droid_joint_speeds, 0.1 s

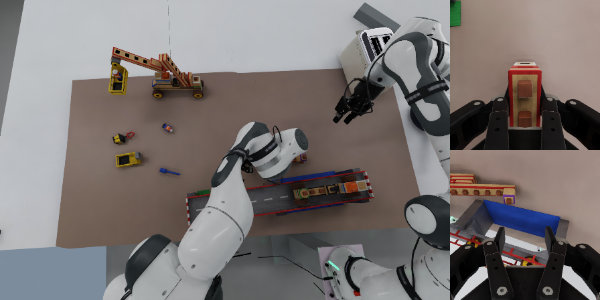R joints -8 38 10 -59 14 66 -1, 589 -322 199, -50 30 -81, 2 -93 -36, 56. L joints -51 29 3 -93 21 99 -141, 485 71 50, 0 50 -86, 100 -1 0, 32. Camera 324 140 934, 23 -2 -97, -5 -100 1

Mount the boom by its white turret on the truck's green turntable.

[0.00, 0.00, 0.00, 0.00, 0.00, 0.00, 0.00, 0.36, 0.01, -0.13, -0.01, 0.01, -0.03, -0.10, 0.03, 1.00]
